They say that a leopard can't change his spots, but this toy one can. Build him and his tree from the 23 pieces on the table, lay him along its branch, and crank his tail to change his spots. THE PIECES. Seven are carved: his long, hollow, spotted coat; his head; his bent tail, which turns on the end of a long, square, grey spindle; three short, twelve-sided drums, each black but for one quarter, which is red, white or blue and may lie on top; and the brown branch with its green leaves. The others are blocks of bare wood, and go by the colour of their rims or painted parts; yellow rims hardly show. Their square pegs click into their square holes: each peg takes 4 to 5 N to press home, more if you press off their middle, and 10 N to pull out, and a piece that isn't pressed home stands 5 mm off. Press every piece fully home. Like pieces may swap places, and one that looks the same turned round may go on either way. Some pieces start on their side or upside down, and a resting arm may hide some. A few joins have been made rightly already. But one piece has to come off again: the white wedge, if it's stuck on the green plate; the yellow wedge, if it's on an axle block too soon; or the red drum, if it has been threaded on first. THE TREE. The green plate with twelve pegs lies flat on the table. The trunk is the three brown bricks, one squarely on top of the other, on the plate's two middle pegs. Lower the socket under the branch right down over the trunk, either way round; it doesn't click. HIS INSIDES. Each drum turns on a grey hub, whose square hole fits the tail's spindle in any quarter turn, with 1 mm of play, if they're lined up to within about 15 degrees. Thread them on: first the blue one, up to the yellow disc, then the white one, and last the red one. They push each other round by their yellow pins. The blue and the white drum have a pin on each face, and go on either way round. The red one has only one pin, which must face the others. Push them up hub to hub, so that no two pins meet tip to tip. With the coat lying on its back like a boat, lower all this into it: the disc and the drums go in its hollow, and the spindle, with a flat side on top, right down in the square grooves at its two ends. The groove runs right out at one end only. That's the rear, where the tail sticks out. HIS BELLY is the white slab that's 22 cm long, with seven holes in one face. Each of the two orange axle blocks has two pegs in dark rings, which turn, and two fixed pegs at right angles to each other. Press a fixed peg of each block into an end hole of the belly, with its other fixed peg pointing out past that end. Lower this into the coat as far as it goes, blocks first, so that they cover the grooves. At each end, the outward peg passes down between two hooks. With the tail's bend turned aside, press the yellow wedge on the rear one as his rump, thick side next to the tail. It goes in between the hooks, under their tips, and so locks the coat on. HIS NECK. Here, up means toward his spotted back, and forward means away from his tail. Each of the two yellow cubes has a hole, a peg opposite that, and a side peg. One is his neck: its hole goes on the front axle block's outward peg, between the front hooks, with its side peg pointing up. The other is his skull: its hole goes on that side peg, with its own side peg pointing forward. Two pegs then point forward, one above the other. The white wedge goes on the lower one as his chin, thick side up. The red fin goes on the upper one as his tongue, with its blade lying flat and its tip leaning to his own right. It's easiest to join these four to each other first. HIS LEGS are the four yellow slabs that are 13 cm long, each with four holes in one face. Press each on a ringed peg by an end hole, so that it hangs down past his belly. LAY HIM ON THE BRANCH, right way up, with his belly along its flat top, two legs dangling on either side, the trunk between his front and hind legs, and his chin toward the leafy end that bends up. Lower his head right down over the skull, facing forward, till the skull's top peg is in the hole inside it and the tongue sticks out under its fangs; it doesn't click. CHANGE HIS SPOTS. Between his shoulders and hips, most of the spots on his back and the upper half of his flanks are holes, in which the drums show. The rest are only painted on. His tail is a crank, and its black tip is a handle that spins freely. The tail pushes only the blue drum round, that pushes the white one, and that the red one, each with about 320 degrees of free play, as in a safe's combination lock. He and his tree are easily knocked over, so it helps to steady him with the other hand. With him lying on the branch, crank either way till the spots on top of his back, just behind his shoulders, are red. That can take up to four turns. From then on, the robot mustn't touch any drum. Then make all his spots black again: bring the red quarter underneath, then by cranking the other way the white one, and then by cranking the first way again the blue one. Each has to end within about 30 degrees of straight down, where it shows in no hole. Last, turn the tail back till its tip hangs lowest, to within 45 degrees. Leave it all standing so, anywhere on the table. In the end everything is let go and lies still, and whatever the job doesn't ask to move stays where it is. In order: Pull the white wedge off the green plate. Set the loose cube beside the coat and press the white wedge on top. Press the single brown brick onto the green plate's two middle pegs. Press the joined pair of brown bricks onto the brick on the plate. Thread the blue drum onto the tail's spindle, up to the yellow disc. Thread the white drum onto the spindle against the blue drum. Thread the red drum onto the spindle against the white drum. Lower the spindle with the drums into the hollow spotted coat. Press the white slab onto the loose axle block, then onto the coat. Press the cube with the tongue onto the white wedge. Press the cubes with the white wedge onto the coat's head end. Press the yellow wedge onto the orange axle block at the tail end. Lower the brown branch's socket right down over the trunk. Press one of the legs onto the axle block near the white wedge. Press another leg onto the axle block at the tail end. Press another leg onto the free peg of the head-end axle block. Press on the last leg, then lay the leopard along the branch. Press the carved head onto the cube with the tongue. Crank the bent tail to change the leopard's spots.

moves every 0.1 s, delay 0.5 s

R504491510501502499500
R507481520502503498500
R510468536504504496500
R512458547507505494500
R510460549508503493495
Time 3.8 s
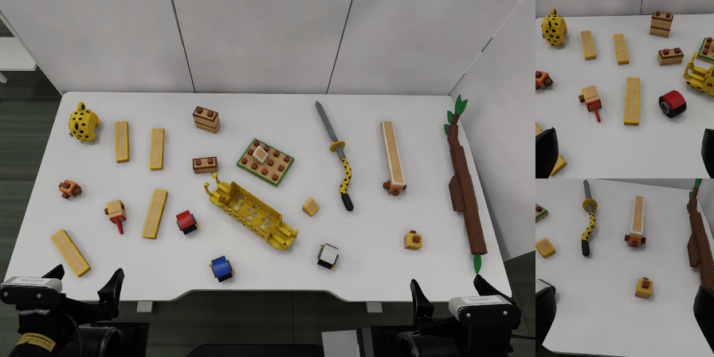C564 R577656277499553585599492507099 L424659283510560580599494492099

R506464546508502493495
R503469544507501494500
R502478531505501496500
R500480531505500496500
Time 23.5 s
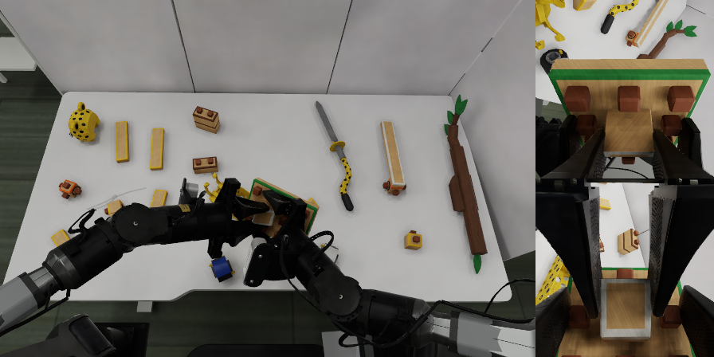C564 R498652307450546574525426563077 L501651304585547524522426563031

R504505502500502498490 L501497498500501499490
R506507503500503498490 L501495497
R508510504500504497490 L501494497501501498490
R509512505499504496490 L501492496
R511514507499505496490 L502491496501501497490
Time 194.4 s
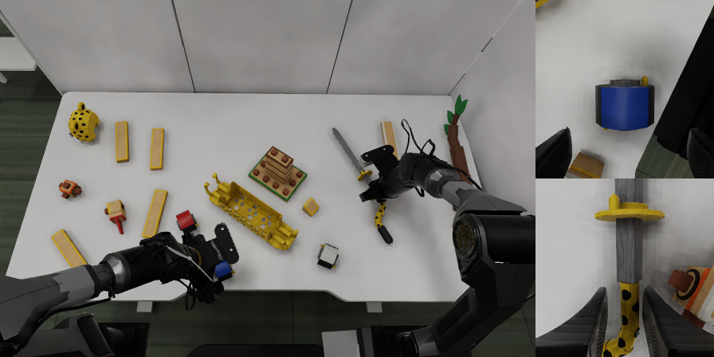C564 R572710339492598516592501540024 L472701290517598505541497409079

R495494500501501477500
R494493504505502477505
R494492507507502478505
R493495509509501478500
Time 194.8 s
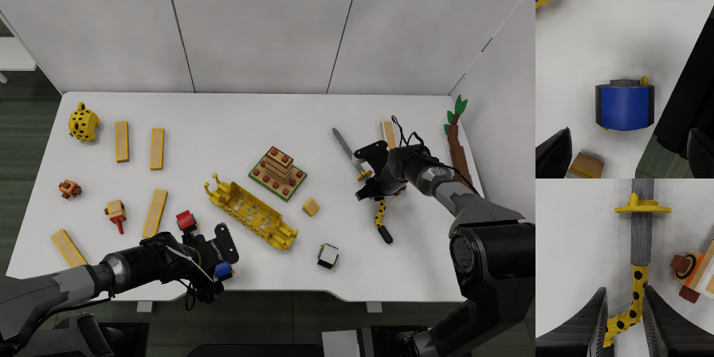C564 R569703337504599511591491542024 L472701290517598505541497409079

R492499509509500478500
R495501505506500484500
R496502505506500487500
R496501505506500489500
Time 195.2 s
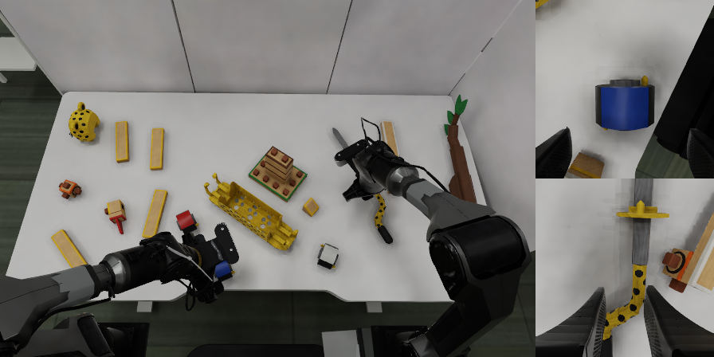C564 R566701338528595514586469542028 L472701290517598505541497409079

R496501505506499489500
R496500504505499490500
R495500504505499491500
R495499504506499492500
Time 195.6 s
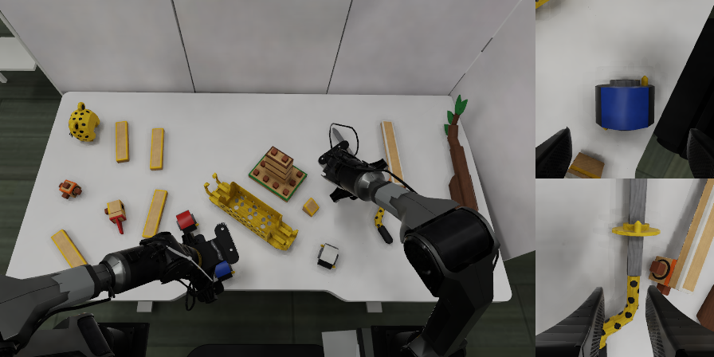C564 R563700340546586521577450539029 L472701290517598505541497409079

R495499504506499493500
R498499503504499494500
R500499501502500496500
R501499501501500497500
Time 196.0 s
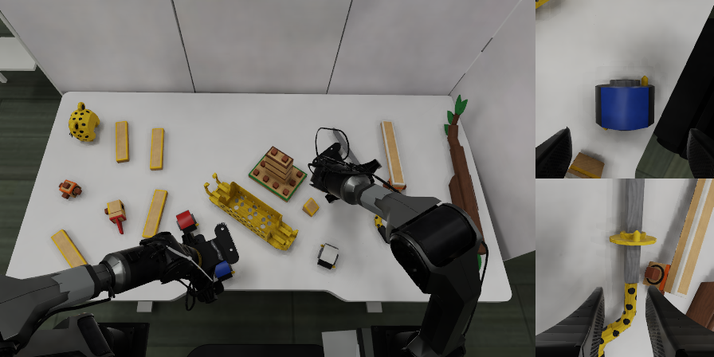C564 R562701342554580526571440537029 L472701290517598505541497409079

hold
hold
R511507502502502497500 L504508503501501500500
R519513504503503496500 L507514505502501499500
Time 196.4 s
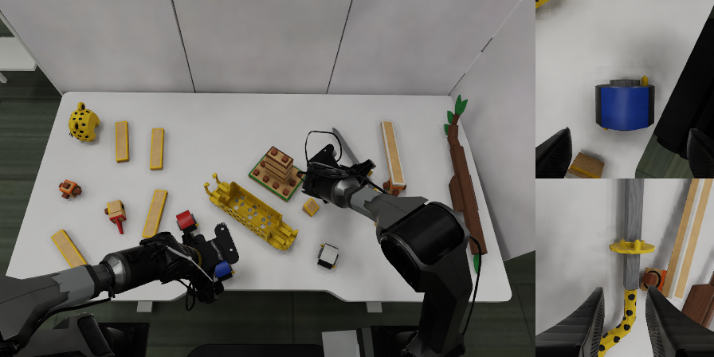C564 R561701343557576530567435536029 L472701290517598505541497409079

R517513503503502497500 L507514505
R517515503 L506516504501501499500
R514515504501501499500 L505516503
R513514505 L505517503501501499500
R510512503 L503513502
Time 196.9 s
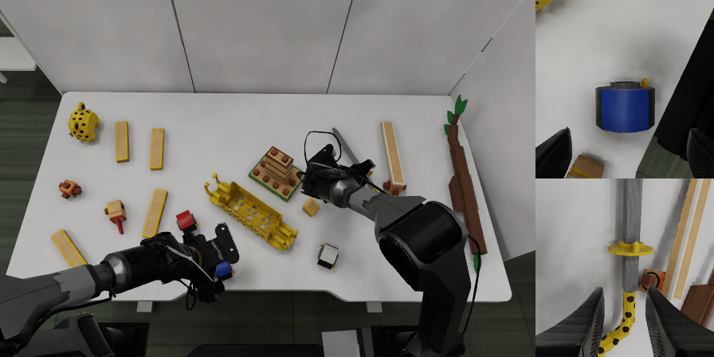C564 R561702344559575531566434535029 L473701290517598505541498409079

R508510503 L502512501
R507509502 L502511501
R507510502 L502512500
R506508501 L501509500
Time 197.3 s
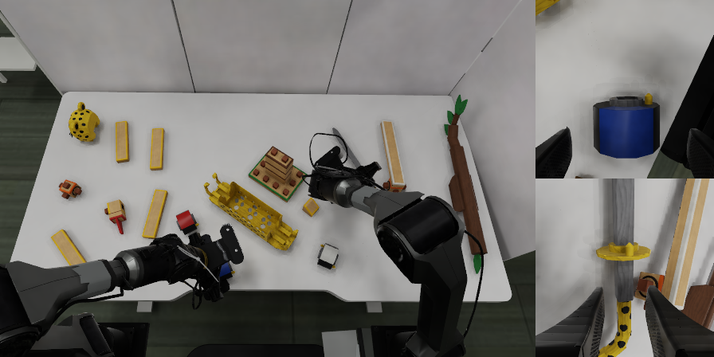C564 R567706345561573531566432532029 L475706292519598507541498409079

R506508500 L501509500
R506508501 L501509499
R506508501 L501510499
R505507500 L500508499
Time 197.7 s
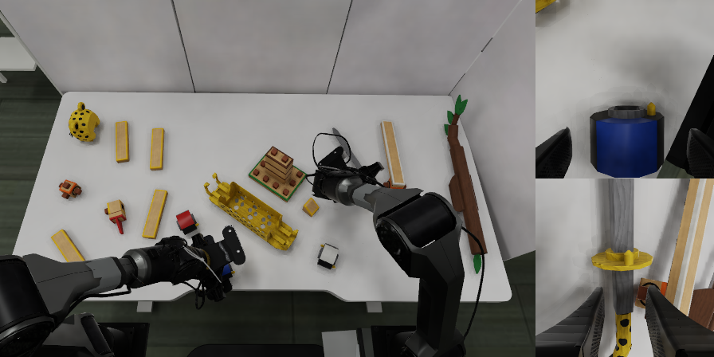C564 R569708346561573531566432532029 L477709292520598507540499409079

R503505499 L499506499
R502503499 L499504499
R502503498 L498503499
R502503498 L498503499
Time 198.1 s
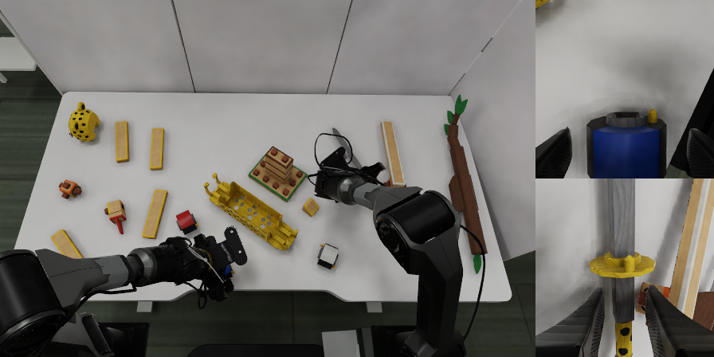C564 R570710347561573531566432532029 L477711292520598507540499408079

R502503498 L499503499
R502503498 L499503499
R502503498 L498503499
R502503499 L498503499
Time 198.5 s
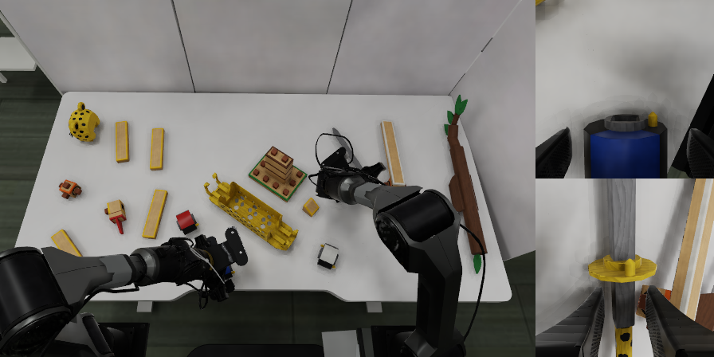C564 R571711348561573531566432532029 L478712293520598507540499408079

L499503499
L498503499
L498503499
L499503499
L499503499
L498503499
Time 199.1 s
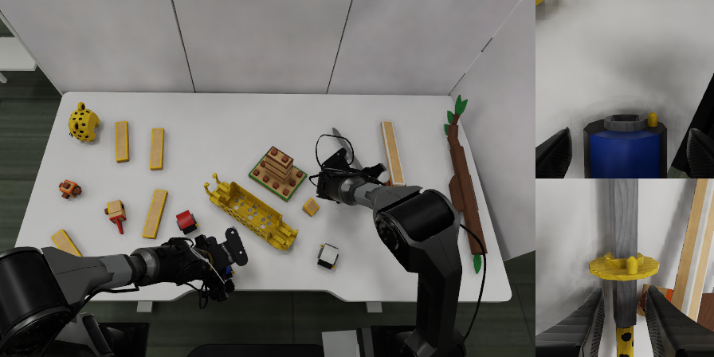C564 R571711347561573531566432532029 L478712292521598507540499408079

L499503499
L499503499
L499503499
L499503499
L499503499
L499502499
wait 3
R498497501501500501500 L500499501
R496495503 L500498502
R495494504501499503500 L501497504501500500500
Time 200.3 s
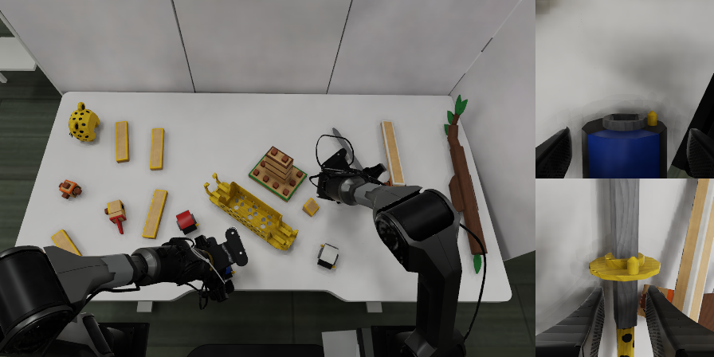C564 R572712347561573531566432532029 L477713292520598507540498408079

R495494504 L501497504
R494493504501499503500 L500497505
R495492504501500503500 L499497506501499500500
R496492503 L499497506
R496493503 L500497505
R497494503502500502472 L500497504501499500460
R497494503502500502472 L500497504501499500460
R497494503502500502485 L500497504500499500460
R497495503501500501486 L500497504500499500460
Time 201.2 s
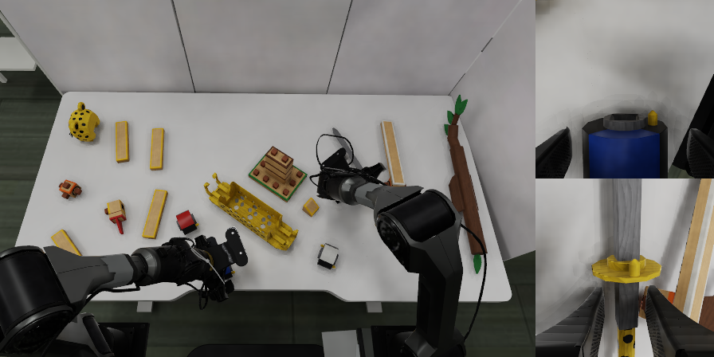C564 R571712347560574531566433533029 L477713292520598507540499408079

R497494503501500501486 L501497504500499500460
R497494503 L501497503500499500460
R497494503 L501497504
R497494503 L501497504
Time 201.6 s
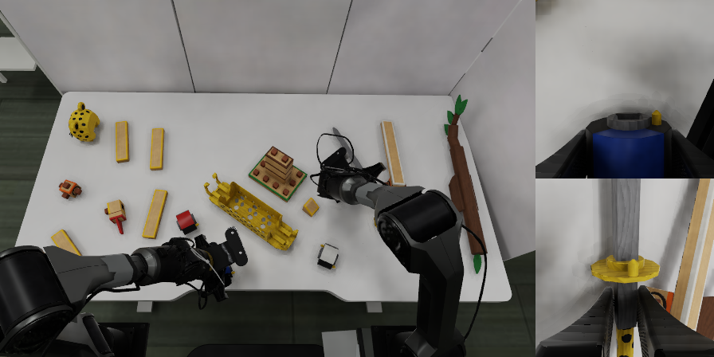C564 R571711348559574531567433533016 L477713293519598508540499408052

R497494503 L501497504
R498495502 L501497504
R498496501 L501497504
R499497501 L501497504
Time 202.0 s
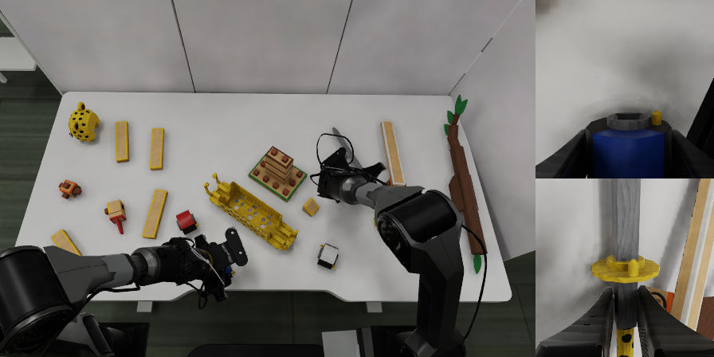C564 R571711348559574531567433533016 L477713293519598507540499408052

R499498501 L501497504
L501497504
L501497503
L501498502
L501498501
